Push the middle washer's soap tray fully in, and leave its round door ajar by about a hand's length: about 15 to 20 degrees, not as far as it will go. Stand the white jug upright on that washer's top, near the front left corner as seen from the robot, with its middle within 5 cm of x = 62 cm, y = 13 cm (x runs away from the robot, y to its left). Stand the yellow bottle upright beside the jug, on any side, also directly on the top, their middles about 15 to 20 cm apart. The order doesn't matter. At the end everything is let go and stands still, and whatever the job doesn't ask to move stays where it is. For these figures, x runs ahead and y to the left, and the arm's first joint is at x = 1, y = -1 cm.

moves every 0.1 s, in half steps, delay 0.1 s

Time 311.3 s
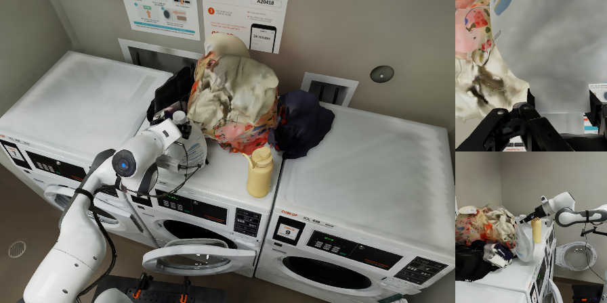C556 R457702416528550582405499532052e400694256

R410510468
R414512467496504498490
R414512469496506498490
R414510471498506498490
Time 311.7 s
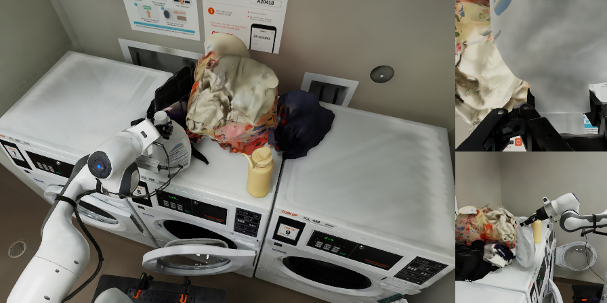C556 R442701415527550582405499532052e394696253

R416508471498506498490
R419508483498506498490
R422508495498508498490
R426506507498508498490
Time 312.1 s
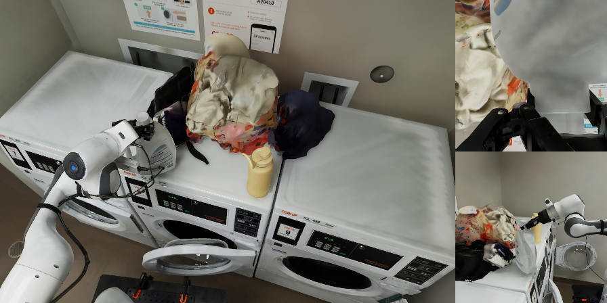C556 R426702415528550582405499532052e388698250

R433502526498508498490
R440496542498508498490
R449492551498508500490
R470490540498506500490
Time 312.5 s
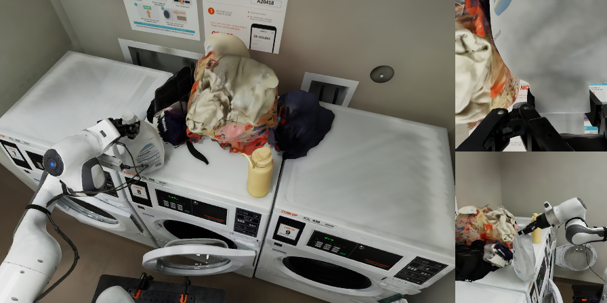C556 R414703419530550581406500535052e383700253

R478492537498506502490
R484494535
R482496533500506500490
R490496525
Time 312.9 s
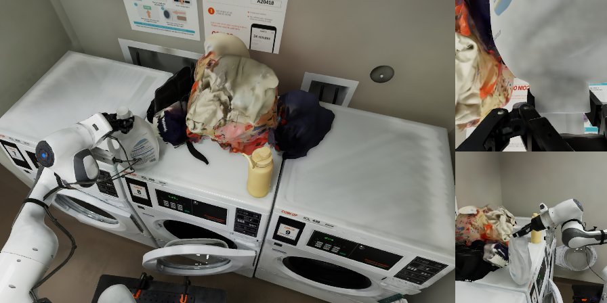C556 R408704425532550581407500537052e381700259

R495502516
R500506508
R502510506
R504504504
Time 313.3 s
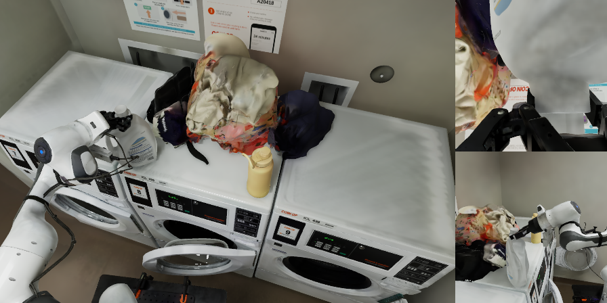C556 R406706428533550580408500538052e380700262

R506506502
R508506500
R510510499
R510514499
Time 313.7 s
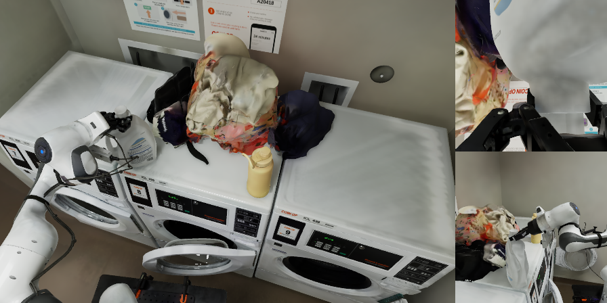C556 R405708428533551580408500538052e380700262

R510512497
R510508497
R512506495
R512506495
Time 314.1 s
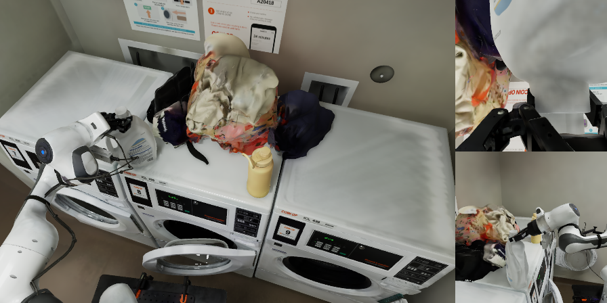C556 R405708429533551580408500538052e380700262

R512506495
R512506495
R510506495
R510506495
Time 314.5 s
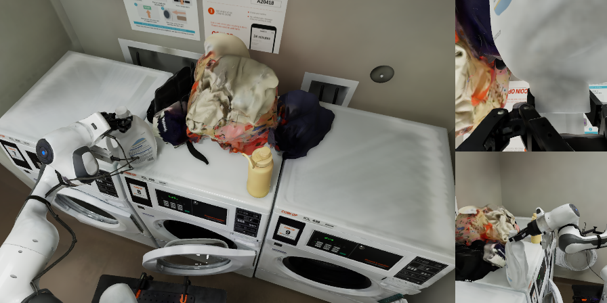C556 R405708429533550580407500538052e380700262

R510506493
R508506494
R506506494
R504506496
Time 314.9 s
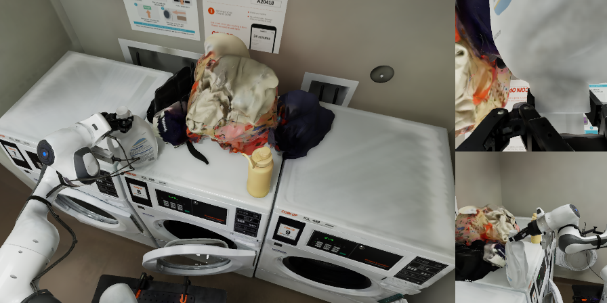C556 R406708429533549580408500538052e379701262

R502506496
R500506498
R500506498
R498506498
R498506498
R498506498
R498506498
R498506498
R498506498
R498506498
R498506498496500502536
